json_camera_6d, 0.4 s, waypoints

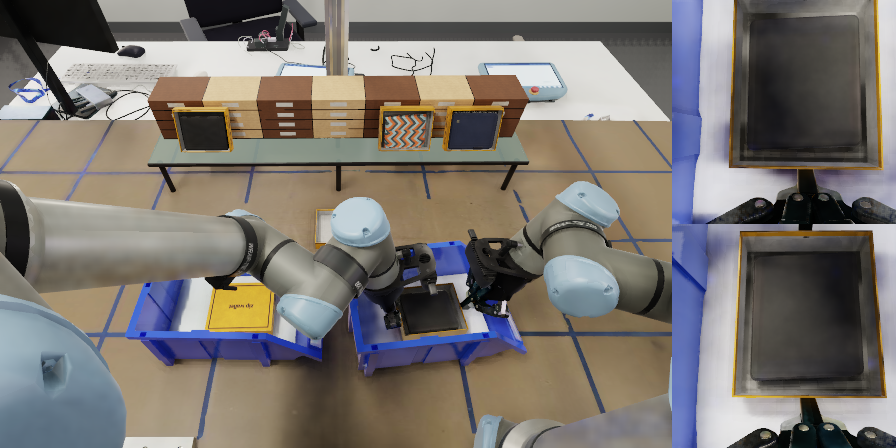R 260 161 761, -34 62 71, -11 -77 62, 0. L 113 173 752, 27 58 77, 11 77 -62, 0. Camera 759, 0 -62 -78
{"right": {"position": [0.260, 0.161, 0.761], "rotation": [-0.935, -0.131, -0.330, -0.112, -0.773, 0.624], "gripper": 0.000}, "left": {"position": [0.113, 0.173, 0.752], "rotation": [0.955, -0.258, -0.144, 0.114, 0.773, -0.624], "gripper": 0.000}}

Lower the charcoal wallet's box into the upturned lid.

{"right": {"position": [0.255, 0.097, 0.690], "rotation": [-0.934, -0.129, -0.332, -0.114, -0.775, 0.621], "gripper": 0.000}, "left": {"position": [0.109, 0.109, 0.680], "rotation": [0.954, -0.258, -0.151, 0.112, 0.775, -0.622], "gripper": 0.000}}
